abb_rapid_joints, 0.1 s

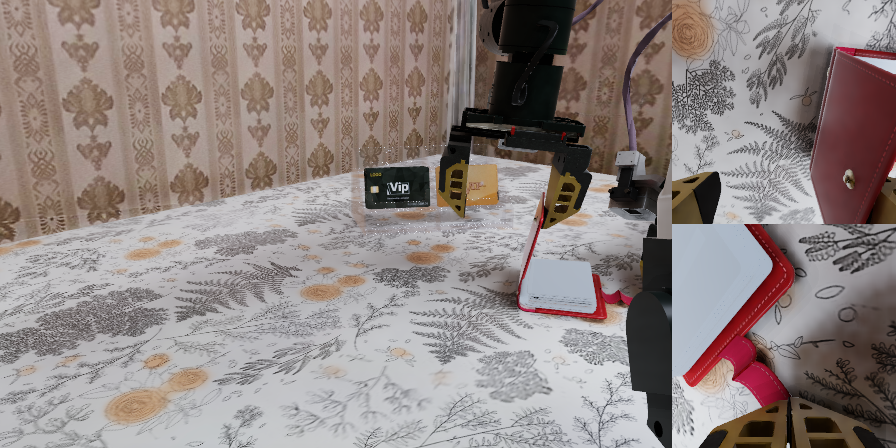R joints 72 91 35 -6 10 88, 129 -9 14, 31 38 -87, -24 -85 -46, 1. L joints -45 107 80 -63 -5 13, 252 71 84, 6 5 -100, -84 -53 -8, 72. Camera -8 536 228, 69 -65 -30, -69 -73 0
T_ROB_R: MoveAbsJ [71.8,90.9,35.2,-6.4,10.1,87.8], vmax, fine, tool0;
T_ROB_R: g_MoveTo 1.0;
T_ROB_L: MoveAbsJ [-45.2,106.8,80.4,-63.2,-4.6,12.7], vmax, fine, tool0;
T_ROB_L: g_MoveTo 72.2;

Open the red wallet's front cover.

T_ROB_R: MoveAbsJ [71.2,91.8,35.4,-6.0,9.2,86.5], vmax, fine, tool0;
T_ROB_R: g_MoveTo 0.0;
T_ROB_L: MoveAbsJ [-42.6,110.2,77.8,-55.9,-8.1,18.0], vmax, fine, tool0;
T_ROB_L: g_MoveTo 45.7;
